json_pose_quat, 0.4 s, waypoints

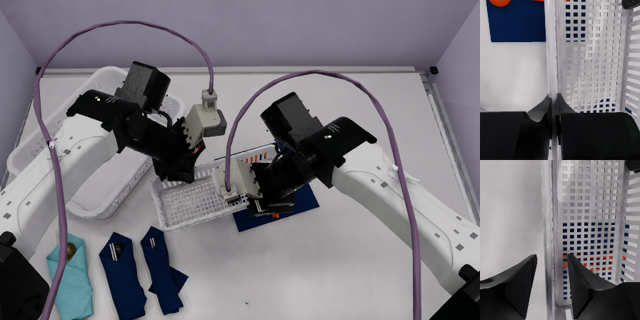R 283 -37 171, -8 63 -78, 95 28 13, 35. L 348 81 169, 7 -62 -78, -94 -30 15, 3. Camera 6 0 813, 50 -2 -87, -2 -100 1
{"right": {"position": [0.283, -0.037, 0.171], "rotation": [0.228, -0.546, -0.768, -0.246], "gripper": 0.035}, "left": {"position": [0.348, 0.081, 0.169], "rotation": [0.248, 0.777, -0.537, 0.216], "gripper": 0.003}}

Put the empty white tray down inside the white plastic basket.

{"right": {"position": [0.289, -0.084, 0.233], "rotation": [0.231, -0.598, -0.727, -0.247], "gripper": 0.036}, "left": {"position": [0.355, 0.096, 0.170], "rotation": [0.244, 0.787, -0.522, 0.222], "gripper": 0.000}}
